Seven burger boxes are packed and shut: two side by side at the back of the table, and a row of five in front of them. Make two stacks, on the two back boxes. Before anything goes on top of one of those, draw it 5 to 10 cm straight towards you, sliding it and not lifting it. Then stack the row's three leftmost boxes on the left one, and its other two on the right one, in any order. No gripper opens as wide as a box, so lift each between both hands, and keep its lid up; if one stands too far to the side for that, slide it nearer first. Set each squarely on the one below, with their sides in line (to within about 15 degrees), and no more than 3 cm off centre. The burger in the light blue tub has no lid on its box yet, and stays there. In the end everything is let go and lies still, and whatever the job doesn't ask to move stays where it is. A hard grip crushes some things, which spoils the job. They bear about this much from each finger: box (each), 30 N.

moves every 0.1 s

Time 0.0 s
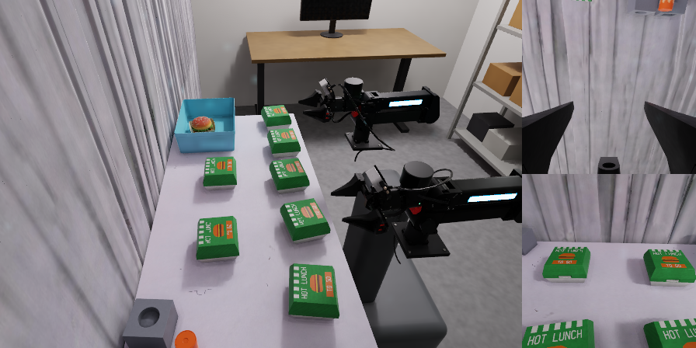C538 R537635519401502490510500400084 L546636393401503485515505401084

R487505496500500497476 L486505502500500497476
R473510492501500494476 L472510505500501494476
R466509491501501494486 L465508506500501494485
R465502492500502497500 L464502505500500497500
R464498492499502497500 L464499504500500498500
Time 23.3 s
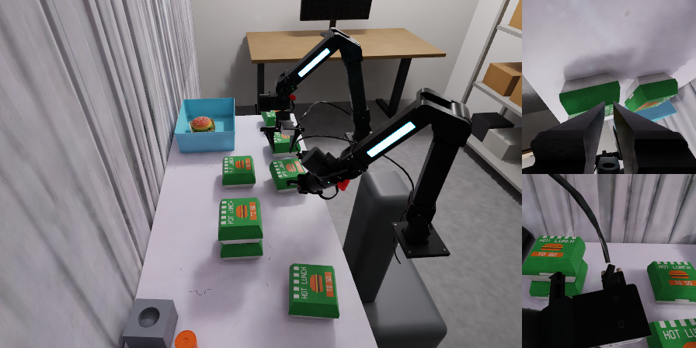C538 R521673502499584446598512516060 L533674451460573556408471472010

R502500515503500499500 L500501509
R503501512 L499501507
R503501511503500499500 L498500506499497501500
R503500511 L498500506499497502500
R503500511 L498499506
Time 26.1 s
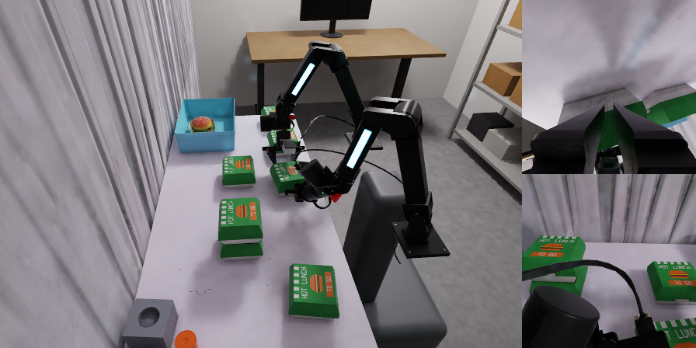C538 R524693498503581441598510519060 L531692462457569558410469471010

R507496472488499498500 L500496515504503500500
R507495473489499498500 L500496516503503501500
R508493469487499497500 L500493519504504501500
R508483469486498497500 L499482521506505502500
R508473469485498497500 L500472522507506502500
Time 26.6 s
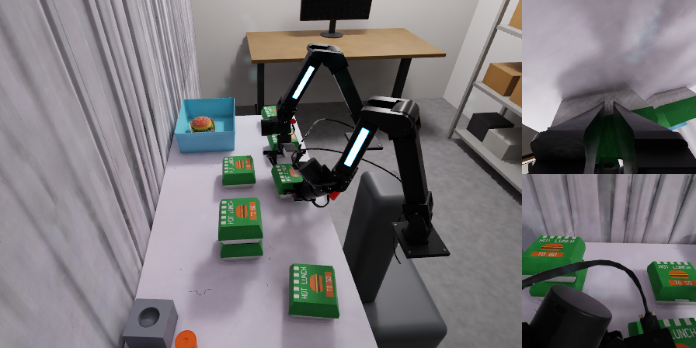C538 R525693494504579438598510519060 L530693463457571555410469469010

R505462474486499497500 L500461522508507502500
R504455475486498497500 L500455522509507502500
R506465475486498497500 L502465523509508502500
R508478475486498497500 L504477523509509502500
R509485475486498497500 L505484523509509502500
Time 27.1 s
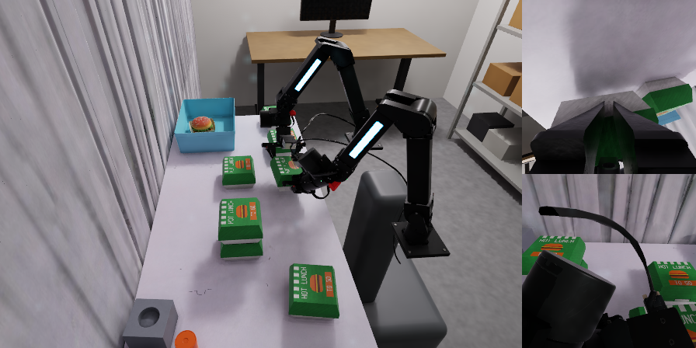C538 R523685493503579438598511518060 L529685463456572554410468469010

R509485476486498497500 L505484523509509502500
R509485476486498497500 L504483523510509502500
R509485476486498497500 L504483524510509502500
R509485476486498497500 L504483524510509502500
R509486476486498497500 L504483523510509502500
R505472462484498497500 L500471509510510502500
R501459448482498497500 L496459496510510502500
R498449439480498497500 L492451487509511502500
R499449439479498496500 L493451487509512502500
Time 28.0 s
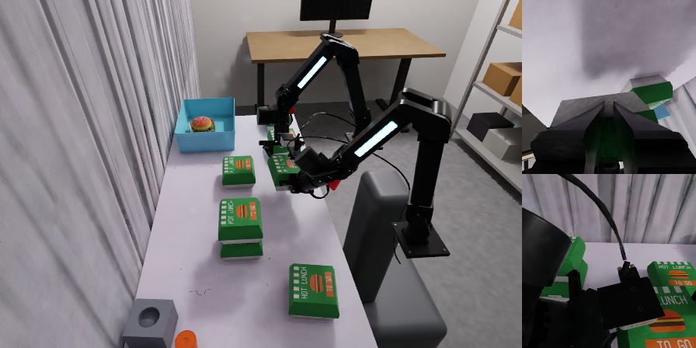C538 R520676483502576435598513517060 L525676453456572554410469468010

R502449439479497494500 L496453487510513502500
R503448439480497495500 L497453487510513502500
R503447439480496495500 L497453488510514502500
R503447439480496496500 L498453488510514501500
R503448439480495495500 L498455488511514501500
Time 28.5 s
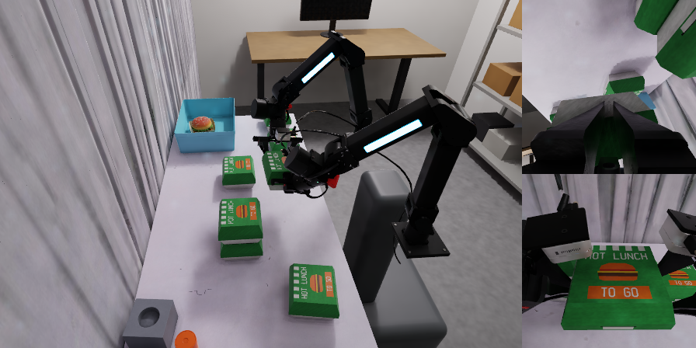C538 R515661466501569428599512513060 L519660435458572555409469472010

R502449439481494496500 L497456489511514501500
R499456442482494497500 L494464492511513501500
R497464446483494497500 L492472496512513500500
R501472456485493497500 L497480506513512500500
R497475457486493498500 L493483508513512500500
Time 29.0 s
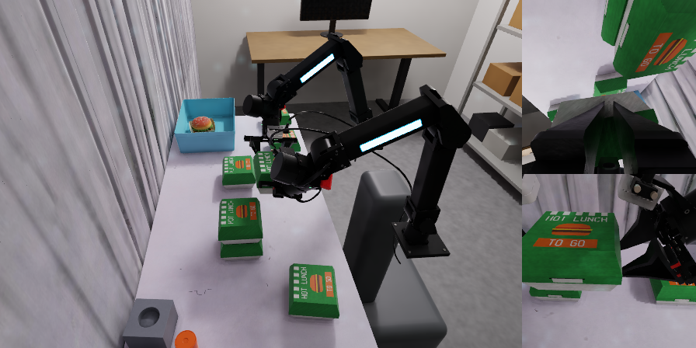C538 R509652451501563423599511510060 L511651420460572556408469476010

R492478455487493499500 L487485507513512500500
R487480451487494499500 L482487504513511500500
R487482451488493500500 L482488505513511500500
R487482452489494500500 L481488506514511500500
R488483452490494500500 L481489508515511499500
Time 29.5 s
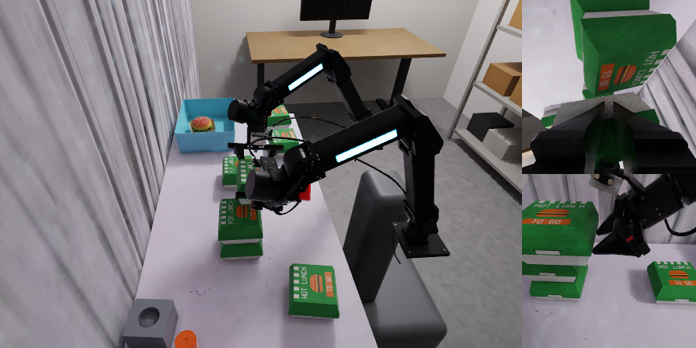C538 R496651439499560420599511507060 L498651408462573557407468479010

R489485452490494500500 L481489508515510499500
R491487454491494500500 L483489509515510499500
R500488462492493500500 L492488518515509499500
R502489465492493500500 L495489521515509499500
R502490465492493501500 L494490521515508500500
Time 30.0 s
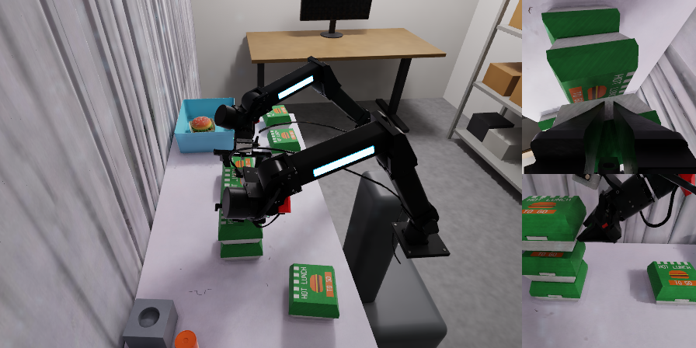C538 R487651430498559419599510506060 L488652400464573558407468482010

R502492464492494501500 L494492521515508500500
R506492468493494500500 L498491525515508499500
R509493473493493501500 L502493529515508499500
R512495475493493501500 L505495532515507499500
R513496476493493502500 L506496532515507499500
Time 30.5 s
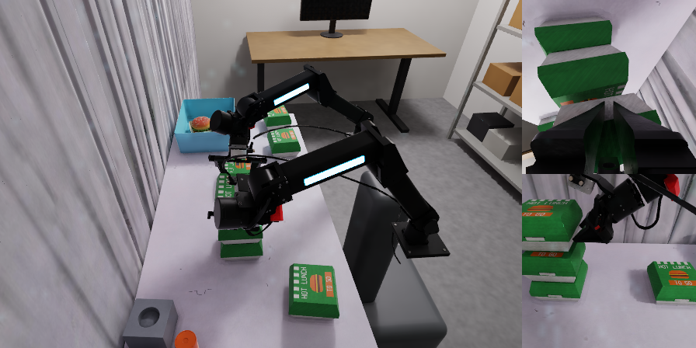C538 R484653427498559419599509505060 L485655397465573559406469483010

R512496476492493502500 L505496532515507500500
R512496476492493502500 L505496532515507500500
R512496475492493502500 L505496532515506500500
R513495475493493502500 L506495532515506499500
R513493476493493502500 L506492532515506499500
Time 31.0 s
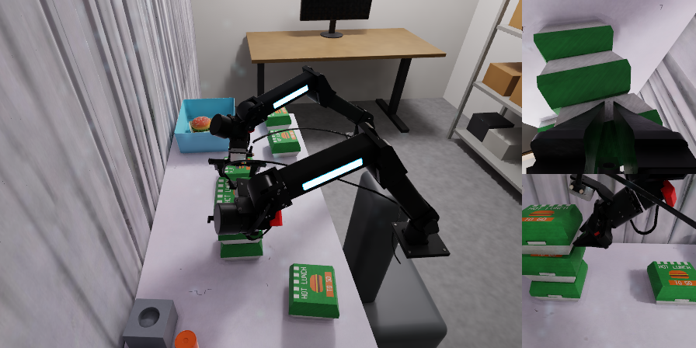C538 R483656427498559419599509504060 L485658396465573559407468483010

R514491477493493502500 L506490532515506499500
R514491477493493502500 L506490532515506499500
R514491477493493502500 L506489532515506499500
R514490477493492502500 L506489532515506499500
R514489477493492502500 L506489533515506499500
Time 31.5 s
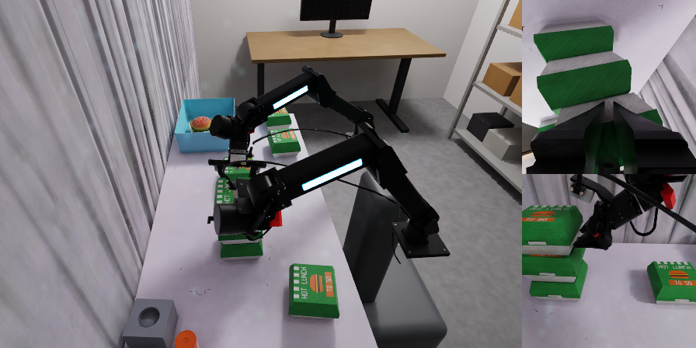C538 R483657427498558419599510504060 L485658396465573559407469483010

R515489477493492502500 L506489532515506499500
R515489477493493502500 L506489532515507499500
R510492489495495501500 L506491519512505499500
R507495501498497500500 L506492505508503499500
R503497512500498500500 L505493491505502499500
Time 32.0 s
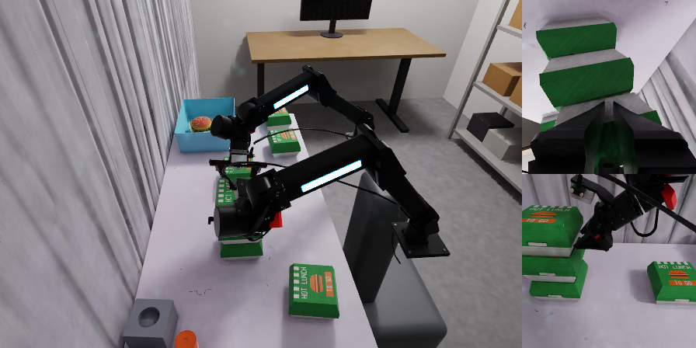C538 R484657428499559419599509505060 L485657396466571561406470484010

R500500520502501500500 L505497478500500499500
R509502520 L520501483
R520502514502502500500 L534503490499499498500
R529497504501500502512 L540499497500500499540
R531495500501499503512 L538496501500501500540
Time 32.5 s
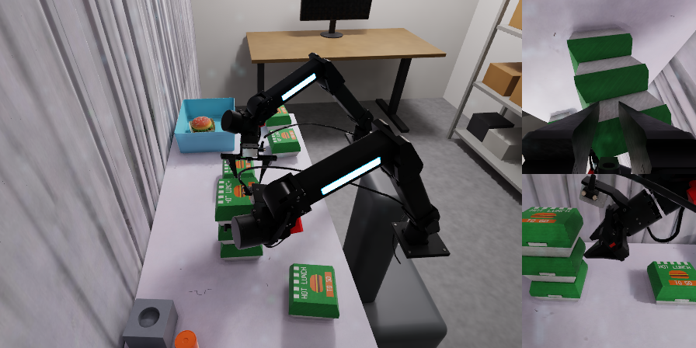C538 R494657435499562422600507504068 L497657390466573560406471482032

R531495500500500502507 L539497501500501500537
R531497501 L540498502501501500518
R530497504501501502500 L540498503501501500507
R530497506 L540498505
R527498514502500503500 L536499511
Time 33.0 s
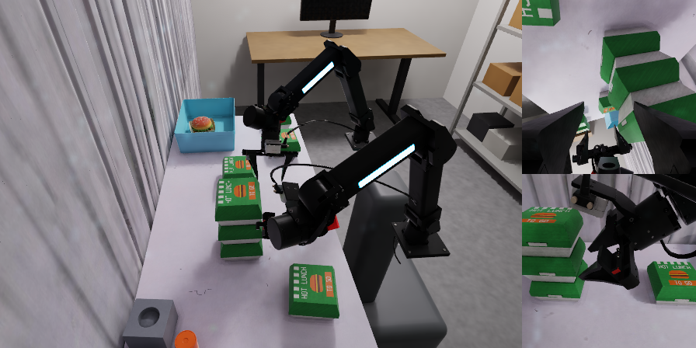C538 R510655439498564423600508504071 L514656391466573559406470482059

R523500522502500503500 L531500516502502499500
R515503530503501504500 L521502521503502498500
R507504535504501504500 L514503525503502498500
R502505537504500504500 L509504527503501498500
R502506537504500504500 L507504527503501498500
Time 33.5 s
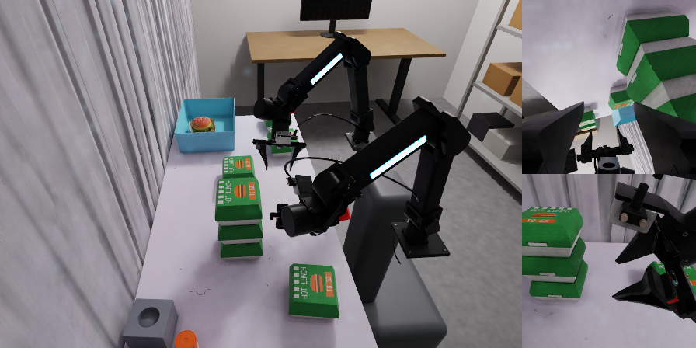C538 R515657454495568427599511503071 L522657400468573561405471485059

R503507537504499504500 L505504526504500498500
R503506537504499504500 L505504526504500497500
R503506538504499503500 L505504526504500497500
R503506538504500503500 L506504527503501498500
R503507537504499503500 L506504526503501498500
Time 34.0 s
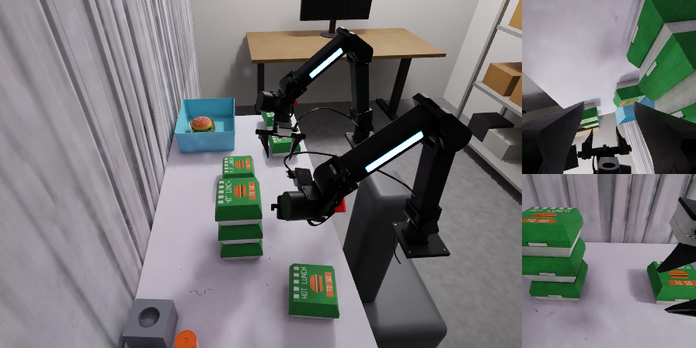C538 R516659472492572431599514503071 L523660412471572563404475485059

R503507537505499503500 L506504526503500498500
R504507537505499503500 L505505525503500497500
R504506537504499503500 L505505525503500497500
R504506538504499503500 L505505524503500497500
R504507538504499503500 L506505524502500497500
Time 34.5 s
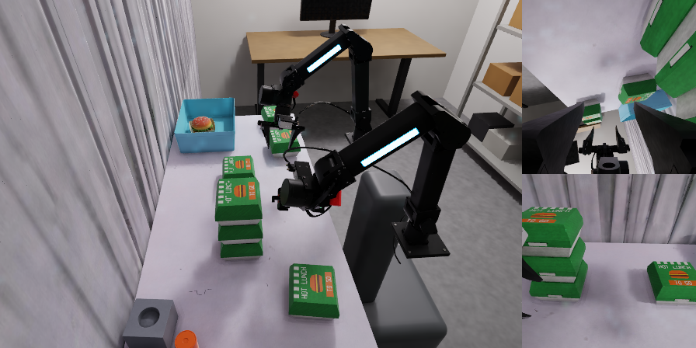C538 R517662490489576436598518504071 L525663423473571565404477485059

R505507537505499503500 L506505524502500498500
R505507537505499503500 L506506524502500498500
R505507537505499503500 L505506524502500498500
R504507537504499502500 L504506524502500497500
R504507537504499502500 L505506524502500497500
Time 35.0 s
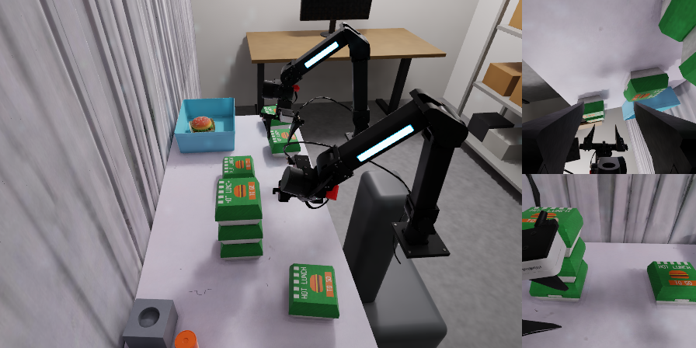C538 R518665508485580442598522505071 L526665435475570567403479486059

R504506537504499502500 L505507523502500497500
R503505537505499503500 L505507523502501497500
R503505537505499503500 L505507523501501497500
R503506537505499503500 L506507524501500497500
R503506538504499503500 L506508523501500497500
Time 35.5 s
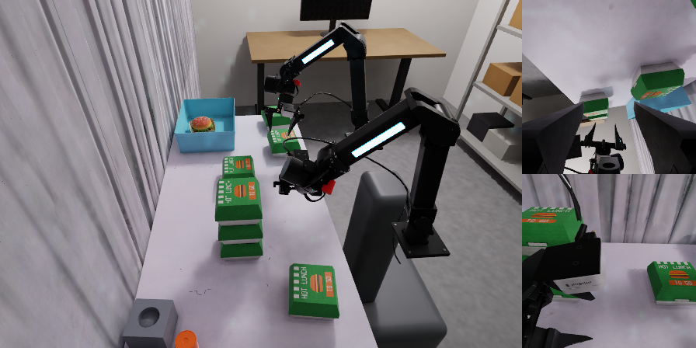C538 R519667527482583448597525505071 L528668446478569569403482487059

R503506537504499502500 L505508523502500497500
R503506537505499502500 L504508523502500498500
R503505537505498502500 L505507523502500498500
R503505537505499502500 L505507523501500497500
R504506537504499502500 L505507523501500497500
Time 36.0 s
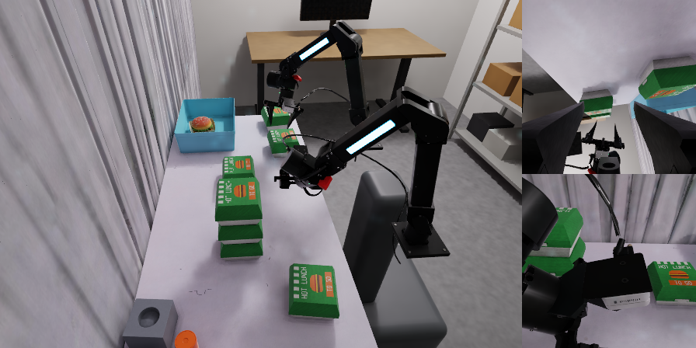C538 R520670545479586454596528507071 L529671457480568570402485487059

R504506537504499502500 L504507523
R503504523503499501500 L502504514
R503503519503499501500 L502504512501500499500
R502503519 L502504513501501498500
R502504523502500501500 L503505514
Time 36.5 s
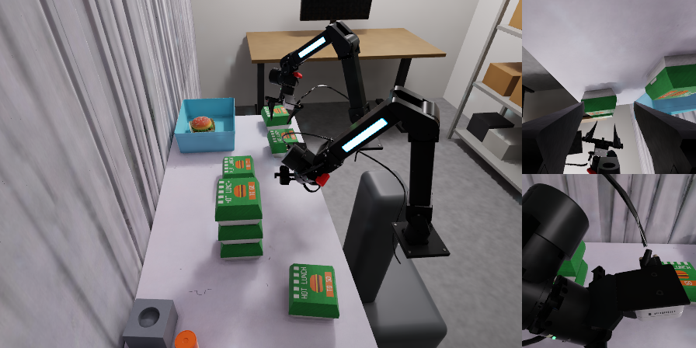C538 R521672558476588458595530509071 L530673464482568571402487488059

R502503513 L502502509
R502502510501499501500 L501502507
R502502510501499500500 L501502507
R502502511501500500500 L502503508501500499500
R502502509 L502503506
